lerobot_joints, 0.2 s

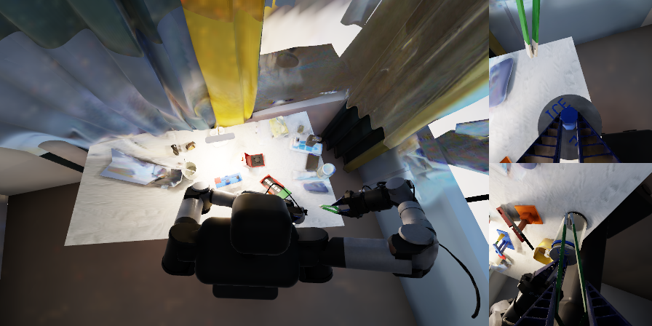R joints -40 -117 74 -92 -156 76 -73, 169 -404 241, -7 58 -81, -82 -49 -28, 32. L joints -54 12 -74 -110 37 53 81, 139 -259 151, -7 -78 -62, -100 9 0, 18. Camera 42 21 1297, 30 0 -95, 3 -100 1
{"right_j1.pos": -40.4, "right_j2.pos": -117.1, "right_j3.pos": 74.3, "right_j4.pos": -91.8, "right_j5.pos": -156.1, "right_j6.pos": 75.6, "right_j7.pos": -73.2, "right_grip.pos": 31, "left_j1.pos": -53.7, "left_j2.pos": 11.7, "left_j3.pos": -74.3, "left_j4.pos": -110.1, "left_j5.pos": 36.6, "left_j6.pos": 52.7, "left_j7.pos": 80.6, "left_grip.pos": 17}

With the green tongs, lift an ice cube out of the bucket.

{"right_j1.pos": -40.4, "right_j2.pos": -117.1, "right_j3.pos": 74.3, "right_j4.pos": -91.8, "right_j5.pos": -156.1, "right_j6.pos": 75.6, "right_j7.pos": -73.2, "right_grip.pos": 0, "left_j1.pos": -53.7, "left_j2.pos": 11.8, "left_j3.pos": -74.6, "left_j4.pos": -109.6, "left_j5.pos": 36.4, "left_j6.pos": 52.1, "left_j7.pos": 80.9, "left_grip.pos": 15}
